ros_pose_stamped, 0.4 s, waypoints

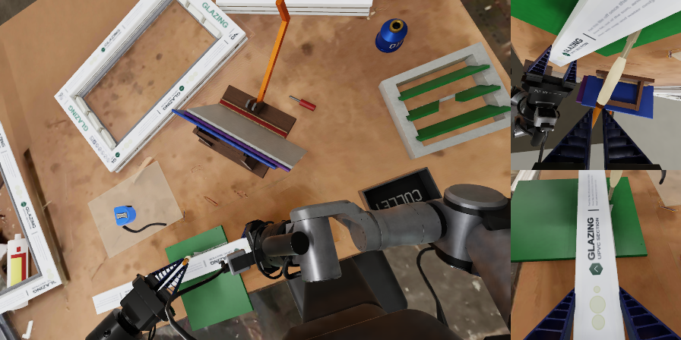R 188 140 20, 2 71 -71, 100 -2 0, 53. L 218 273 117, 39 -78 -49, 82 53 -18, 15. Camera 258 -78 692, 16 17 -97, -39 -89 -22
right_pose: {position: {x: 0.1877, y: 0.1402, z: 0.0198}, orientation: {x: -0.661, y: -0.646, z: -0.274, w: 0.267}}
right_gripper: {position: 0.0529}
left_pose: {position: {x: 0.2175, y: 0.2730, z: 0.1169}, orientation: {x: 0.372, y: 0.780, z: -0.308, w: 0.398}}
left_gripper: {position: 0.0148}

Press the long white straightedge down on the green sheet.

right_pose: {position: {x: 0.1875, y: 0.1402, z: 0.0198}, orientation: {x: -0.661, y: -0.646, z: -0.274, w: 0.267}}
right_gripper: {position: 0.0113}
left_pose: {position: {x: 0.2158, y: 0.2560, z: 0.1184}, orientation: {x: 0.369, y: 0.779, z: -0.313, w: 0.398}}
left_gripper: {position: 0.0000}
